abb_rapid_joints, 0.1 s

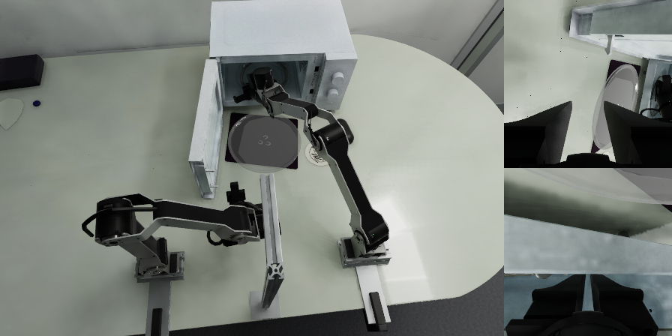R joints 25 150 112 10 0 0, 624 1 54, 79 36 -49, -42 91 -1, 5. L joints -83 91 44 -39 -49 4, 161 58 87, 75 4 -66, 66 6 75, 36. Camera -187 34 916, 47 -3 -88, -8 -100 -1
T_ROB_R: MoveAbsJ [25.0,149.9,111.9,9.6,0.2,-0.2], vmax, fine, tool0;
T_ROB_R: g_MoveTo 5.4;
T_ROB_L: MoveAbsJ [-83.4,91.5,44.1,-39.2,-48.7,3.9], vmax, fine, tool0;
T_ROB_L: g_MoveTo 35.5;

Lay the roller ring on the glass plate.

T_ROB_R: MoveAbsJ [24.9,149.4,111.1,9.4,-0.3,-0.4], vmax, fine, tool0;
T_ROB_R: g_MoveTo 0.0;
T_ROB_L: g_MoveTo 35.8;
